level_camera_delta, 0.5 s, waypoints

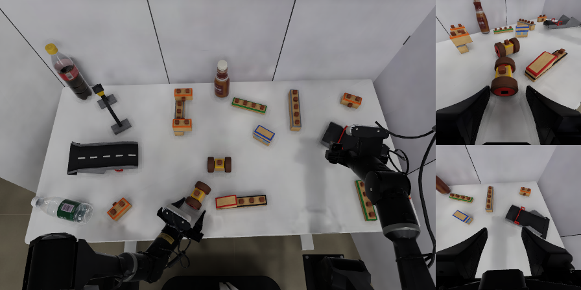R 348 667 313, 6 70 71, 100 -1 -8, 67. L -77 820 179, 42 50 76, 85 6 -52, 67. Camera 852, 0 90 43, 100 0 0

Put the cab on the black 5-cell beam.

R459485546478469490492 L505445500488496488501
